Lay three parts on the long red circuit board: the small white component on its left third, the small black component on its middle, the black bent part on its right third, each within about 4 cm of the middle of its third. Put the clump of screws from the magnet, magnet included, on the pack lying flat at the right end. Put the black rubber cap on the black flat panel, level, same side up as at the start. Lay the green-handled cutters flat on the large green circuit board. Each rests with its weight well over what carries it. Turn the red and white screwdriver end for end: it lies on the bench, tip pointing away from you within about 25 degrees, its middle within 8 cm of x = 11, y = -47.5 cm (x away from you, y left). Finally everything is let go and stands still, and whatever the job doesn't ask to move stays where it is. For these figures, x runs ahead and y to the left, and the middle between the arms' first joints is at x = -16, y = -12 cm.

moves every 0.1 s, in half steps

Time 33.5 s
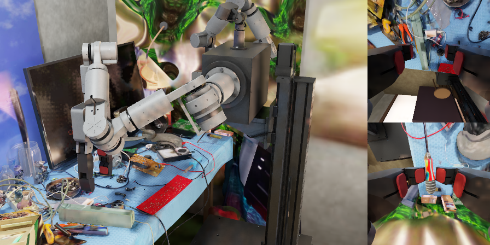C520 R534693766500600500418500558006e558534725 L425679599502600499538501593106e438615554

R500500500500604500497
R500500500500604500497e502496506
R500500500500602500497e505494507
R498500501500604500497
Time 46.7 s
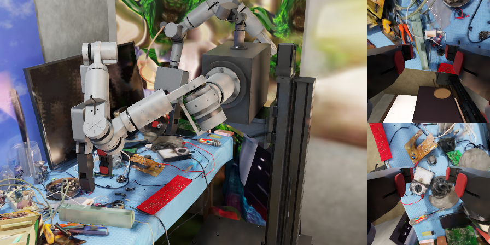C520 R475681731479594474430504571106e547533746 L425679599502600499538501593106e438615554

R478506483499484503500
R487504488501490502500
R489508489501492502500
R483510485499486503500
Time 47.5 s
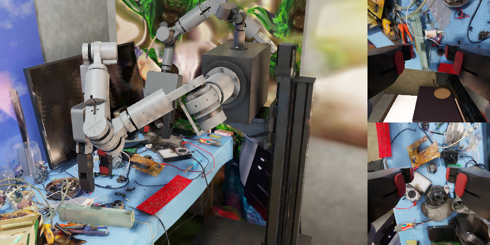C520 R468685726481593469417502556106e539539747 L425679599502600499538501593106e438615554

R493508494e489512485
R492512490
R489514489
R491514493
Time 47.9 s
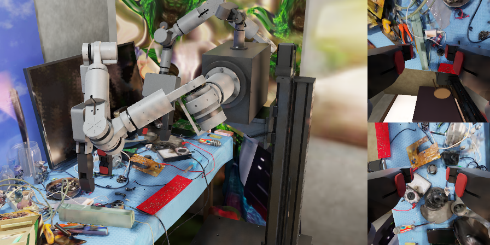C520 R466687724482593469417502556106e537541746 L425679599502600499538501593106e438615554

R491512493
R493510492
R493508494
R494508496
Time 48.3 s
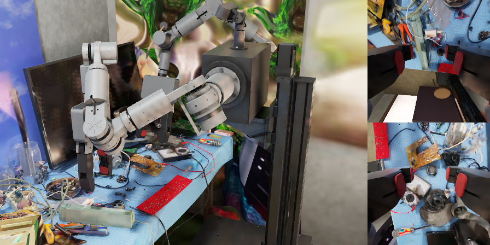C520 R465689722482593469417503556106e535543745 L425679599502600499538501593106e438615554

R494508496
R496508495
R496506495
R496504495
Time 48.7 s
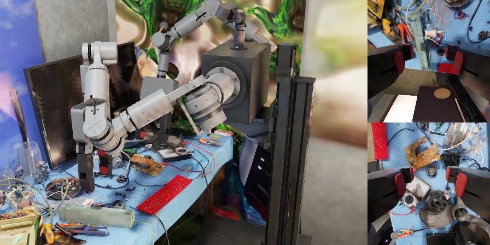C520 R464690722482593469417503556106e534544745 L425679599502600499538501593106e438615554

R497504497
R497506497
R497504497
R497504497
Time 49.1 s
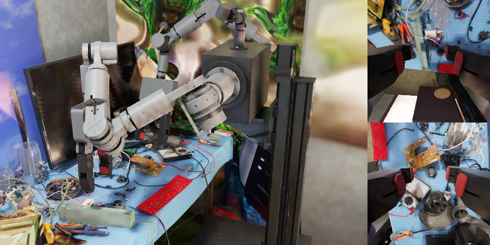C520 R463691721482593469417503556106e533545745 L425679599502600499538501593106e438615554

R497504497
R497504499
R497504499
R497502499
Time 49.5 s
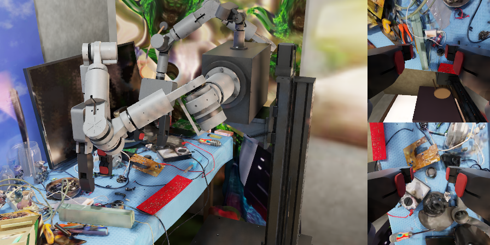C520 R462692721482593469417503556106e533546744 L425679599502600499538501593106e438615554

R497502497
R497504497
R497504499
R497504499
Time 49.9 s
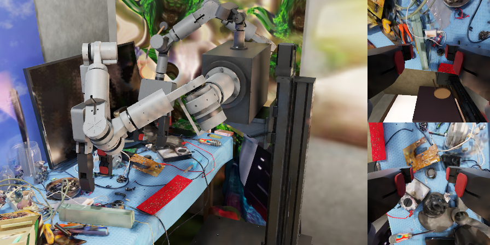C520 R462692720482593469417503556106e532546744 L425679599502600499538501593106e438615554

R497504499
R499502498
hold
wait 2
R497512499500492500460
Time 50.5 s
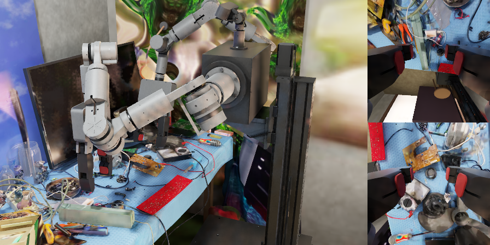C520 R461693720482593469417503556106e532547744 L425679599502600499538501593106e438615554

R495522498498486501460
R499518498500490500513
R498518496500492500500
R496522495500488500505
